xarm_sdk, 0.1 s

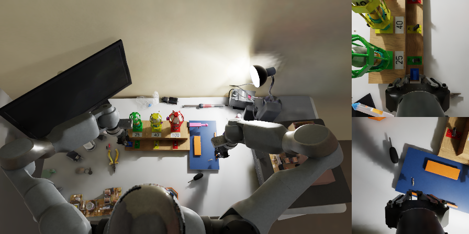R 378 -279 50, -4 14 -99, 96 27 0, 13. L 460 168 49, 0 -17 -99, -100 3 -1, 25. Camera -20 -39 1305, 44 -3 -90, -2 -100 2
right.set_servo_cartesian([377.5, -278.9, 49.6, -179.8, -8.5, 105.8])
right.set_gripper_position(110)
left.set_servo_cartesian([459.9, 167.9, 48.9, -179.6, -9.5, -91.6])
left.set_gripper_position(211)

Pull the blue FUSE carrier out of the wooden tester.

right.set_servo_cartesian([377.6, -278.8, 49.7, -179.8, -8.6, 105.8])
right.set_gripper_position(109)
left.set_servo_cartesian([459.1, 166.2, 45.6, -179.6, -9.5, -91.6])
left.set_gripper_position(0)
